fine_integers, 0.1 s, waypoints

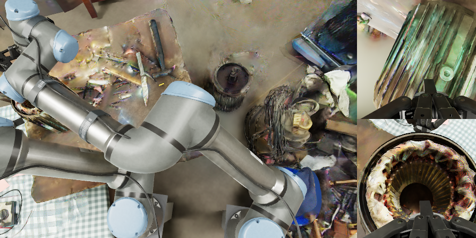R 377 587 212, -35 31 -88, 60 80 5, 0. L 263 677 138, 66 -69 -31, 55 72 -43, 0. Camera 81 -15 975, 29 12 -95, 14 -99 -8
37736,58691,21202,-8307,-25536,-2740,37,26316,67726,13817,3377,19486,-8554,0

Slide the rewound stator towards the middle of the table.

37792,58690,21044,-8335,-25588,-2755,5,26377,67672,13826,3331,19508,-8546,3
